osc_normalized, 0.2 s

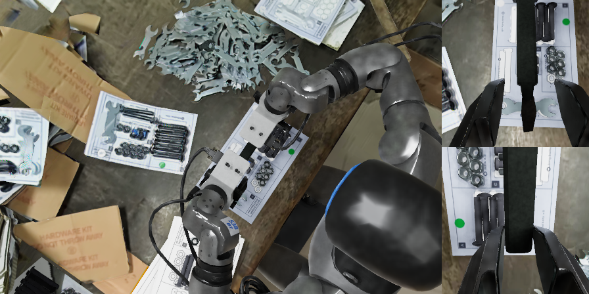R 226 -107 85, 0 29 -96, 100 -1 -1, 23. L 224 12 118, -1 -63 -77, -100 0 1, 44. Camera 184 118 968, 11 -16 -98, -83 -56 0

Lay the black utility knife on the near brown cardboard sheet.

[0.000, 0.000, 0.000, 0.000, 0.000, 0.000, 1.00, 0.001, -0.045, -0.049, 0.000, 0.000, 0.000, -0.07]
